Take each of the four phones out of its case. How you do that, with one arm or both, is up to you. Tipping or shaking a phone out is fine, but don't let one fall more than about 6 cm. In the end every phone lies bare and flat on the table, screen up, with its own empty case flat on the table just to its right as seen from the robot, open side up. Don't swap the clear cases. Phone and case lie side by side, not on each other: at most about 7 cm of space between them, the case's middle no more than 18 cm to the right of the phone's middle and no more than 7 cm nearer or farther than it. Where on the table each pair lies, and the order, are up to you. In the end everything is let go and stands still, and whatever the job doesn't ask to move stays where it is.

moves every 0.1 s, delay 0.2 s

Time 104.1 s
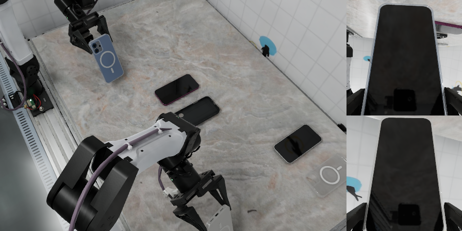C558 R525675287560539430570515570075 L444678422564538433569509571075

R481516515498501498500 L477511509496501500500
R480517515501503497500 L478511510500503498500
R481515514500503498500 L480510511502503499500
R481520515507505501500 L480516513508504502500
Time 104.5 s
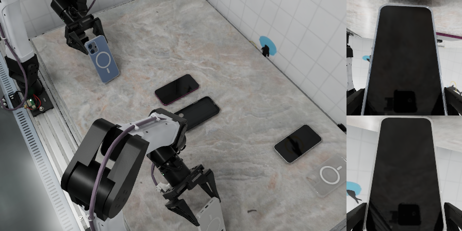C558 R520682294563536431568516571075 L438684427566535433567512573076

R481525516514507505500 L482520514514506505500
R483530515519507508500 L485524513518505507500
R487535516522506510500 L486529514520505510500
R490539516524506512500 L490532514523504511500
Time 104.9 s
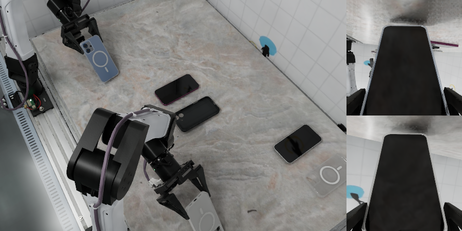C558 R515686298561540432569515571075 L432689432563542435569510572076

R492543518527505513500 L492534514524504512500
R494545518527505514500 L495534513525503512500
R497546518526504513500 L497533513523502513500
R499543517525503513500 L498531511522501513500
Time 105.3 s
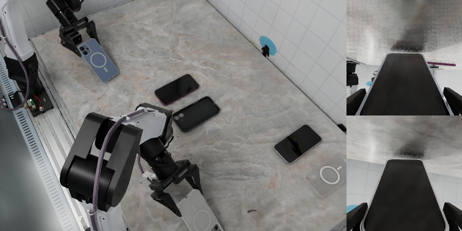C558 R511694301552559439570511570075 L429698436555560442570504571075

R500538515523502513500 L498528510521500514500
R501525512517500510500 L499519507515500510500
R502520512515500509500 L498516507514499510500
R501519511514499508500 L498515507513499509500
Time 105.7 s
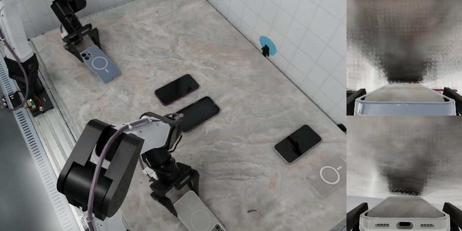C558 R509705304540576450573506568075 L428707438545576453572501569075

R501519512515499508500 L498515507514499509500
R502514510512498505500 L498509507512499507500
R503508510509498503517 L498507506509498505516
R503506509507498502517 L498507505507498504516
